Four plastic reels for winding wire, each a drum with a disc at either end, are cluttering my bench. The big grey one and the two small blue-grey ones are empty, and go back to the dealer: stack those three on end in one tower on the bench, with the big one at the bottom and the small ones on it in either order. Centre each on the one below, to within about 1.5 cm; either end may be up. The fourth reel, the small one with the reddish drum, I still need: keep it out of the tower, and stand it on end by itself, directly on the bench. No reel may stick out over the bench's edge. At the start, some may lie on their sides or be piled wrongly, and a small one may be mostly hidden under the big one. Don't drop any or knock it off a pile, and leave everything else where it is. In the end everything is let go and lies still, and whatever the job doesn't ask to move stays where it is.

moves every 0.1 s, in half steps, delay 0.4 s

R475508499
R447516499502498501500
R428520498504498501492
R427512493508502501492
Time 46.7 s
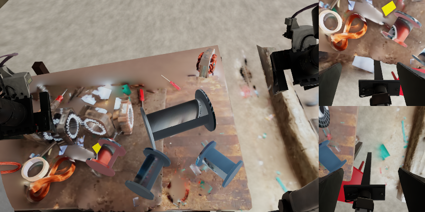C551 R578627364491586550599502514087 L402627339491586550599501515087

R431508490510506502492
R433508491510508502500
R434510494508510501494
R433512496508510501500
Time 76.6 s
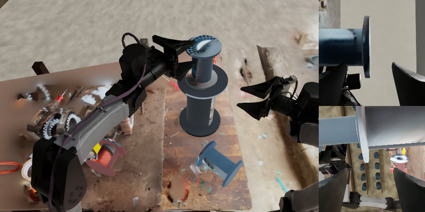C551 R551650377425507565500599490071 L513610392571500571500400500072

R481512482505520442500 L428468436492488516500
R482508485505520444500 L423484449489482524500
R482506485502522445500 L422504463485480527500
R482506485499524446500 L421512472487478527500
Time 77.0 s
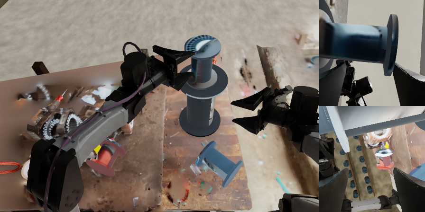C551 R543656365432533565522594475071 L510619386570511570506401510073

R483504489498526445500 L421518478488478525500
R482500491496530449500 L421522478490478526500
R481500495495532451500 L420524480489478528500
R479502498495534453500 L421526482487478527500
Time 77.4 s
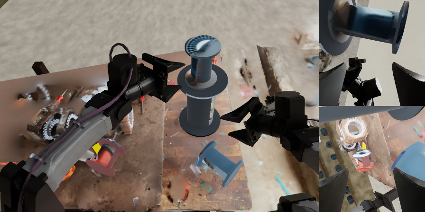C551 R536661355445555563546583468071 L500623377562532571519405526073

R476502501494536455500 L420524484487480527500
R469498503498536456500 L421522487488480525500
R463496507499534459500 L421518487490480526500
R460494508500532461500 L421514487490480526500
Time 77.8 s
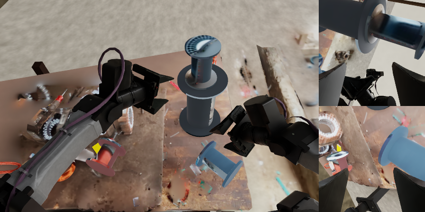C551 R530665347466574558566563458071 L490632372549552570532415541073

R459496512499530463500 L421512487490482526500
R455498511498528465500 L421510489490482526500
R457504516498526465500 L422506491491482524500
R459508516498524467500 L423504494490482526500
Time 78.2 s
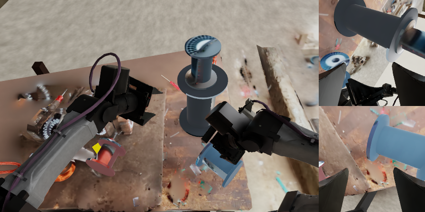C551 R524669341494586551576537446071 L479643367533569564541428557073

R470514523498522467500 L424506496490482526500
R478520524496518466500 L425512501489482528500
R482514523500512478500 L424524503484482530500
R484506520506506490500 L424532503481480531500
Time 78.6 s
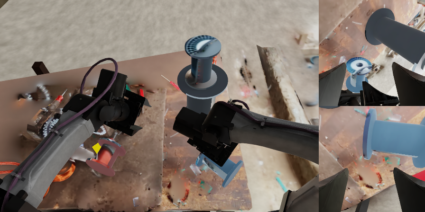C551 R520671340521589542575512435071 L468651362516582554546445570073

R489496517510502497500 L424534503481480533500
R490494515510500497500 L426532503481480533500
R492496514508500497500 L444514513491486522500
R490496513508498497500 L450512517494486521500
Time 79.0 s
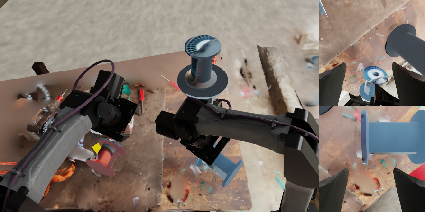C551 R518674341536587534571498430071 L458656358500589545547460579073

R494498510506498496500 L454510514492486521500
R496502505 L453516512490484520500
L464508516496486516500
L469504518499486513500
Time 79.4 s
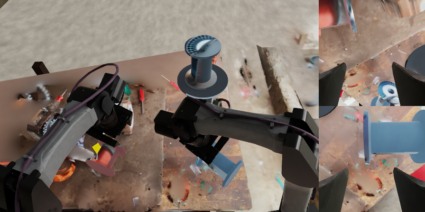C551 R517673342536586536570500429071 L449664356482594531546480586073

L473502520500488511500
L474504518498488510500
L474504518498488510500
L476502518500488511500
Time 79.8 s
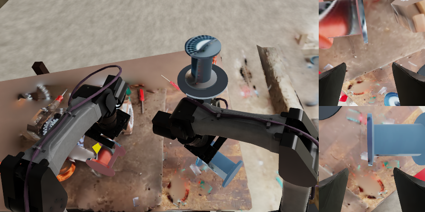C551 R517673343537585538571500429071 L445668355473594523545491589073

L476502518501488509500
L476502517501488509500
L478500517502488507500
L483494517504490506500
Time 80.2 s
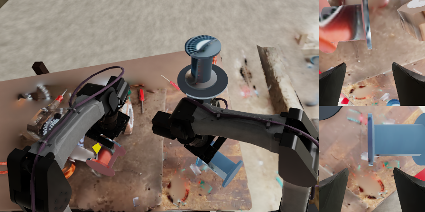C551 R517673343537585538571500430071 L443671355468593518543498590073

L485490518505490504500
L487488516507492503500
L489490517507492503500
L487490516506492502500
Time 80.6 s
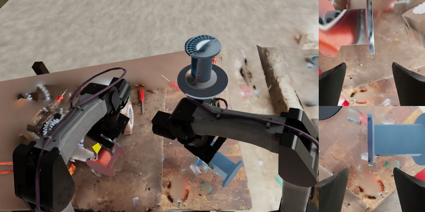C551 R517673343537585538571500430071 L441673355464592514541502591073

L490492515506494502500
L493496508
hold
hold
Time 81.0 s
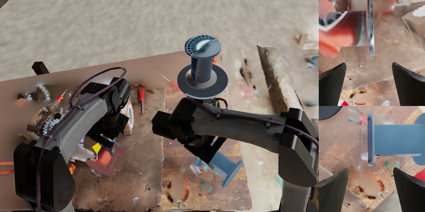C551 R517673343537585538571500430071 L440672356463592515540501592073

hold
hold
R506514507 L494514504
R512530513 L487528506
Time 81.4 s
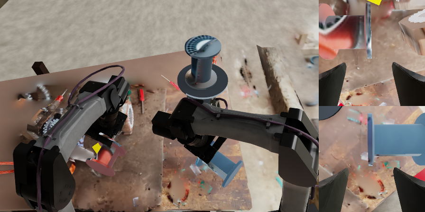C551 R517673343537585538571500430071 L439671357462591516538500593073

R520540514500500500500 L482538502496500499500
R532544512 L478548491491500501500
R534536513 L482546491491502501500
R532528512496500499500 L485544488489504500500
R525516508 L488540487489506500500
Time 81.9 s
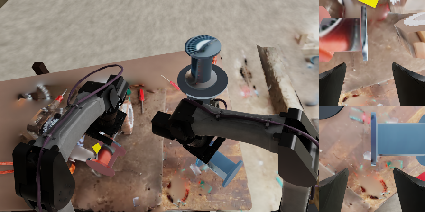C551 R516675344536585538571502430071 L438672359463591518536497593073

R520506503 L490538487489506500500
R515502499 L494532487491506501500
R513500499 L497526486491506501500
R513500499 L499518485492506499500
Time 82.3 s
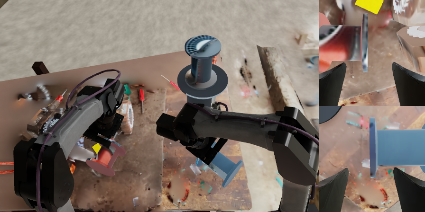C551 R519682346537585537570500429071 L435678361462591516534497594073

R513500501 L499516485492506499500
R511498500 L499516485492506499500
R506494500 L501516485492506499500
R503496499501498503460 L502512490494504500460
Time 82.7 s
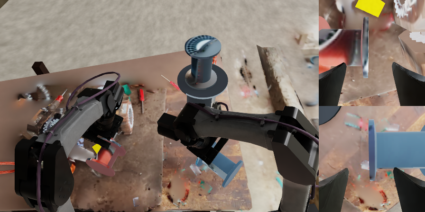C551 R520682346537585537571500429071 L434679361462591516534498594073

R500498500500500500460 L503508493496502499460
R501500498500500500460 L501506496498502499460
R498500499500500500468 L501504498498500499466
R498502499500500500476 L500500500500500500475
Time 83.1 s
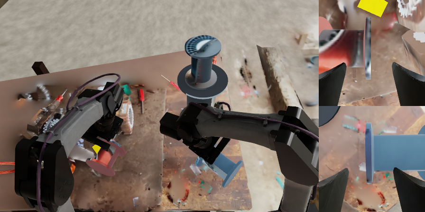C551 R521682346537585537571500429054 L434681359462591514536501593055

R500502500500500500490 L500500500500500500490
R500502500500500500490 L500500500500500500490
R500502500500502500490 L500500500500500500490
R500480500
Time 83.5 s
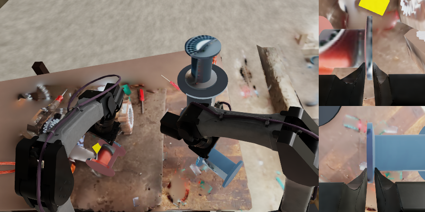C551 R521682346536586537571500430011 L434682359462592514537501593011

R500458500
R497426501511500511490 L500478500
R490402509526498523490 L500456500
R497388507532496529490 L505444504505506491490
R504384506536496529490 L511434517515510482490
R507394505534494522490 L511434515519514479490
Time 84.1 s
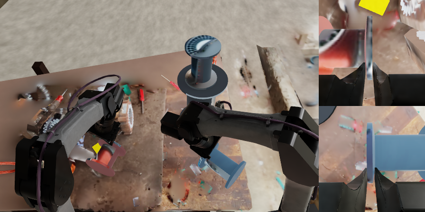C551 R522679345537586536571498430011 L434682359462592513537502593011

R509402504534494517490 L519426512523518474490
R514404503533494515490 L528422511527520474490
R516396504534494517490 L533428504524520471490
R510418508527496513490 L526448499517516479490
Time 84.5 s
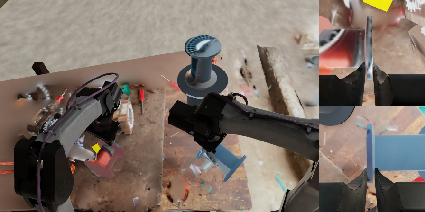C551 R522663345522585548571520432011 L434679357467594510539504592011

R509414510528496511490 L528458494514514480490
R512410507528494511490 L534460494517516479490
R515394506533492515490 L542454492519516473490
R513406505529494513490 L534454494518514477490
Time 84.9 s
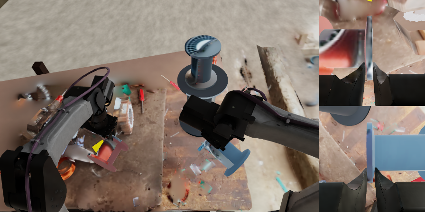C551 R525651344512580559569536437011 L438672359481596521546489588011

R514406508530494512490 L539456494518514477490
R516406508529494509490 L543458493518516475490
R519394507532492512490 L551456490519518473490
R517408506528494511490 L543456489518514477490
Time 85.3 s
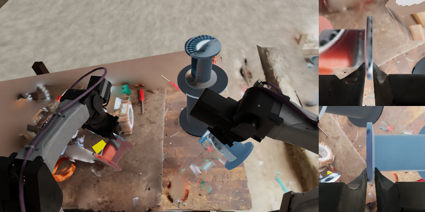C551 R527640343505574567567547443011 L443670358492596526550481585011

R519406507528494511490 L549456489518516475490
R515402510530494512490 L556458489519516473490
R515390512533494515490 L563458488520518471490
R517408511528496511490 L554460487516516476490
